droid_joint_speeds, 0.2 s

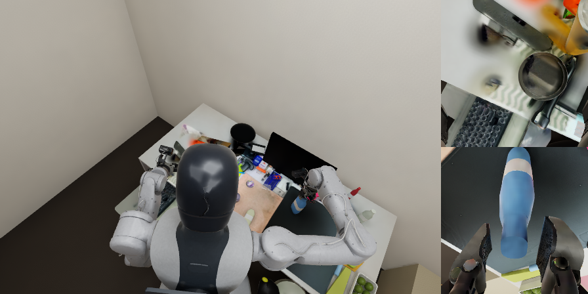R joints 0 -4 -2 -95 -5 -9 79, 342 -488 185, 0 1 -100, 35 -94 -1, 45. L joints 88 -84 -92 -126 78 -7 -64, 459 241 231, 80 -12 -58, -16 -99 -2, 121. Camera -171 -49 1332, 57 3 -82, 9 -100 3

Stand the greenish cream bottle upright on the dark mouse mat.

[0.04, 0.02, 0.03, -0.03, 0.02, 0.01, 0.08, 0.63, 0.00, 0.00, 0.00, 0.00, 0.00, 0.00, 0.00, 0.00]
